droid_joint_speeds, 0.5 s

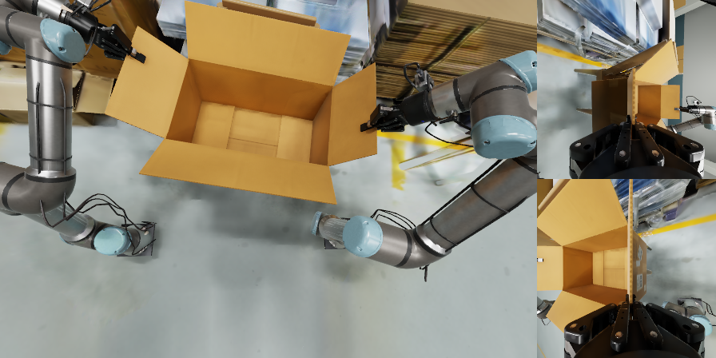R joints 72 -98 42 -29 -61 -190, 305 -363 790, 8 49 -87, -14 -86 -49, 4. L joints 75 -73 41 -66 -143 170, 534 310 750, -13 -79 -59, -9 -59 80, 4. Camera 3 -4 1330, 25 -12 -96, -3 -99 11

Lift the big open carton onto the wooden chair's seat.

[0.01, 0.04, -0.01, -0.04, 0.00, 0.01, 1.00, 0.00, 0.09, -0.12, 0.03, 0.00, 0.01, 1.00]
